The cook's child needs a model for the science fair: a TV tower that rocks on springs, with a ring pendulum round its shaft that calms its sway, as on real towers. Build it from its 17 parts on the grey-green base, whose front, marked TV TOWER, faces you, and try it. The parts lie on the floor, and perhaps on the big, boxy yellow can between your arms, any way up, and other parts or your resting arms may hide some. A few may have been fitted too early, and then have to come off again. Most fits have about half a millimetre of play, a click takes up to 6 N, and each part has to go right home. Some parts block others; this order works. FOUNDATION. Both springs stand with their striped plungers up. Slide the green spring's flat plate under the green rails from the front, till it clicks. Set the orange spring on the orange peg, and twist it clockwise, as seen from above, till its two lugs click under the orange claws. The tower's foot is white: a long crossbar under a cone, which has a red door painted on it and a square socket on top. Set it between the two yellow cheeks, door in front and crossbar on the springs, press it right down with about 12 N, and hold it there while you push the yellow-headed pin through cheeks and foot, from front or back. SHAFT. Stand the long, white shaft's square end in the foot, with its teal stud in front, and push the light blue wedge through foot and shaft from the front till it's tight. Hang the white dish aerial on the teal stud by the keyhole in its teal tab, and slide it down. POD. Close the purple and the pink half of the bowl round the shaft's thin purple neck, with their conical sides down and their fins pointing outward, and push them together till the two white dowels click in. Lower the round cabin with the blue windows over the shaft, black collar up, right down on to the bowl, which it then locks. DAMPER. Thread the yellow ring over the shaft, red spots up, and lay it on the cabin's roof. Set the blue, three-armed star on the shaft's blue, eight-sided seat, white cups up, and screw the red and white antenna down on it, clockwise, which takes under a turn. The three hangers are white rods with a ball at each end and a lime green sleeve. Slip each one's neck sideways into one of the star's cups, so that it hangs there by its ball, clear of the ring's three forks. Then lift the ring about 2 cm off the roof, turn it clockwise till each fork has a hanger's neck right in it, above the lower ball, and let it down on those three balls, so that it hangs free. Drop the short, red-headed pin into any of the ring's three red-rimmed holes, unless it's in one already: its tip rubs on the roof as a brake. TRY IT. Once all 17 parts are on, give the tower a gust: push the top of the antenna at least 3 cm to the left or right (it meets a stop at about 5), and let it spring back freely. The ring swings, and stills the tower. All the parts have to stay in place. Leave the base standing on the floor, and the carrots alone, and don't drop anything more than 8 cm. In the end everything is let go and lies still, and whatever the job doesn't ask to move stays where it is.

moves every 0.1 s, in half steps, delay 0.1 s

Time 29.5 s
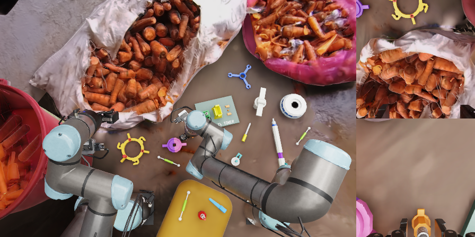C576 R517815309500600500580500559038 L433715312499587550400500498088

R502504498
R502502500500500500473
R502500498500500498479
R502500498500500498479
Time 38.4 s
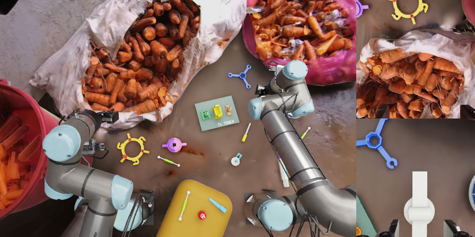C576 R604785348500600500597500477060 L433715312499587550400500498088

hold
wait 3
R498526500
R498552498
R498576498
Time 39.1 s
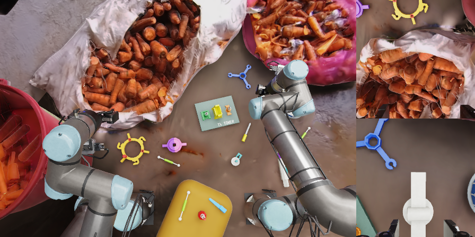C576 R604786348500600500597500477060 L433715312499587550400500498088

R497594495
R498590498
R498582498
R498558498
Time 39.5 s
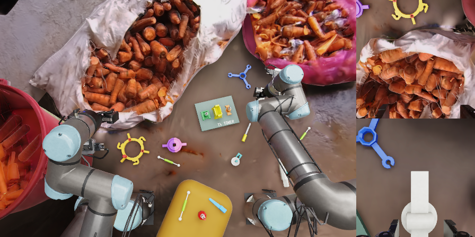C576 R604796348500600500597500477060 L433715312499587550400500498088

R498538498
R498522498500500500460
R498514498500502500460
R500508498500500500460
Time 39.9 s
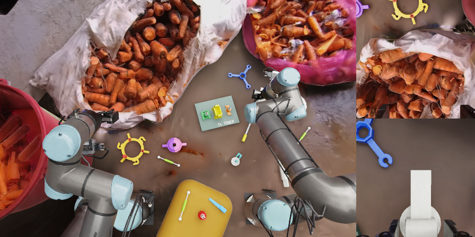C576 R604800348500600500597500477060 L433715312499587550400500498088

R500506498
R500502500500500500460
R500502500498500500460
R500502498498500500460
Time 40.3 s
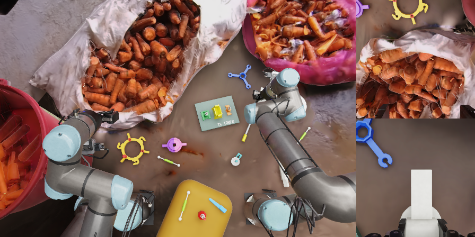C576 R604801348500600501597500476042 L433715312499587550400500498088

R500502498498500500460
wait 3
R498470498 L532510505488522499500
R499440496 L566522509475542501500
R480408487498508516490 L615538516457576499500
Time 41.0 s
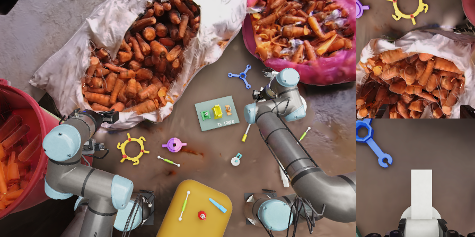C576 R604800347500600499597500476042 L435715313501588548400500502088

R461382481501514531490 L655550521443604497500
R425368459501528560490 L688556522437624490500
R396358442501538584490 L709556520432636483500
R371352428501548605490 L721552519433640469467
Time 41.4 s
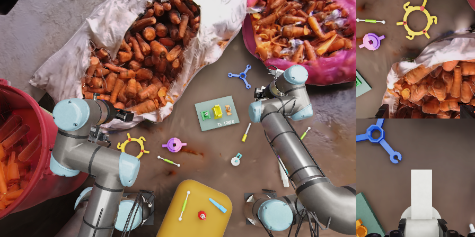C576 R598787344484599500594515469042 L453722315518596521410507544088

R354346418500554617490 L729546519434638456467
R347342414500556625490 L733538522439632441467
R346338412502558628490 L736530527443624428490
R351340415502556626490 L736526537449608417477
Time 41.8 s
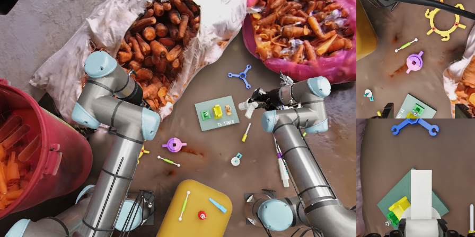C576 R580770335440580510566556450042 L481727317535591478452538579062

R385372429500542598490 L679518532462576432492
R400386436501536588490 L678518540465566427500
R419406439500528572490 L624512532475544447500
R422412446501528568490 L638516543477540439500
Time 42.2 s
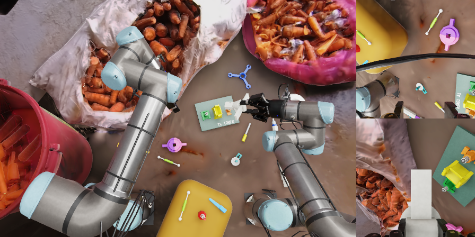C576 R565755328416549525527576442042 L504729321548572449495560580055

R428420445500524562490 L601512535483526455500
R424418446500526564490 L625518547480528442500
R432424448500524562490 L594514538485520456500
R433426450501524560490 L594514538485518456500
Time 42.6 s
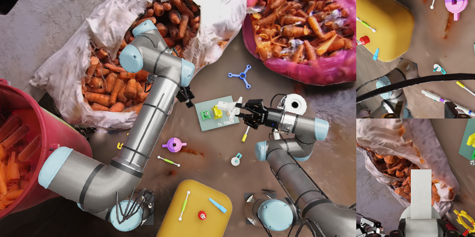C576 R557746322410527535501580440042 L517731326555556438518565574055

R435426453501524560490 L590514537487516458500
R451442462500518547490 L568510528491512469500
R469458475499512533490 L549508521493508478500
R483474486500506520490 L528504512497504487500
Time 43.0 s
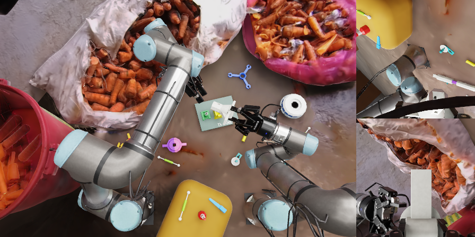C576 R549739317410507543478578441042 L527733330558544432532564569055

R493484494500502510490 L515502507497502493500
R497492497 L507502504
R498494500 L504502501
hold
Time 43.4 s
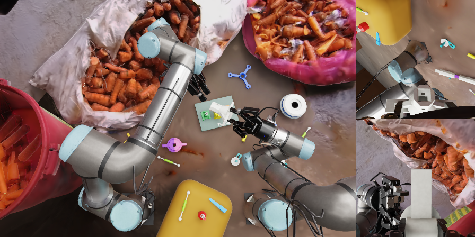C576 R548737316410503544474577441042 L529733331559542431535564568055

hold
hold
hold
hold
hold
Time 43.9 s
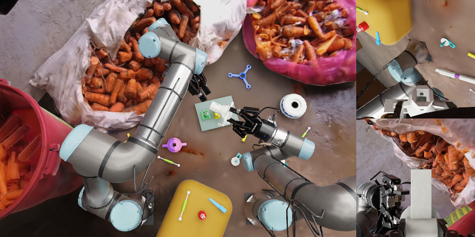C576 R548737316410503544474577441042 L529733331559541431535564568055

hold
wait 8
L514508485
L529514470502502498500
L541522456
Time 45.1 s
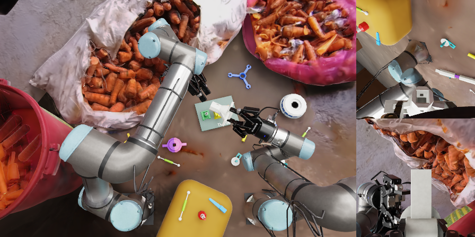C576 R548737316410503544474577442042 L529733330559542431535564568055

L548526449
L544526450
L539526455
L528518467
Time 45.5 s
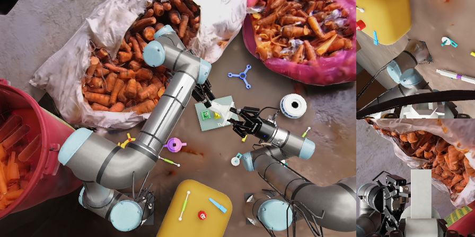C576 R548737316410503544474577441042 L535736324559542431536563569055

L517512479
L511506488500500500460
L506504493500500500460
L503502497500500500460
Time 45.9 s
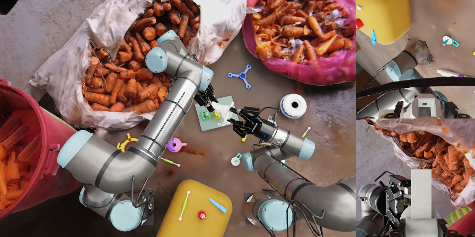C576 R548737316410503544474577441042 L537738322559542431536563569055

hold
L502500500500500500460
L502500500500500500466
L502500500500500500466
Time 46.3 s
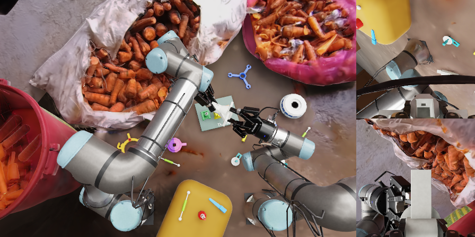C576 R548737316410503544474577441042 L537738321559542431536563569035

L502500500500500500466
R500500500500500500516
R500500500500500500516
R500500500500500500516
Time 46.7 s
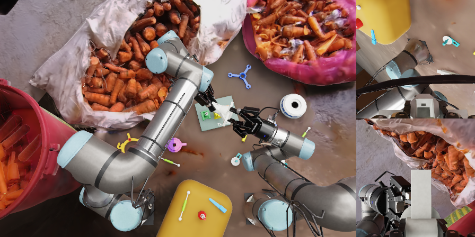C576 R548737316410503544474577441042 L537738321559542431536563569035

R500500500500500500516
R525500487500500500516
R551498475
R578514462501498488500
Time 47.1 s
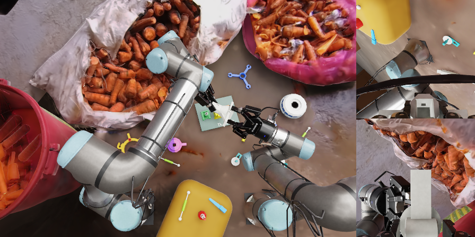C576 R550737316410503544474577441057 L537738321559542431536563569035

R597528452501496478500
R587556458502492455493 L506514508494486519490
R570566464501490451493 L506514508494486519490
R556586472500488434493 L512528511488474536490
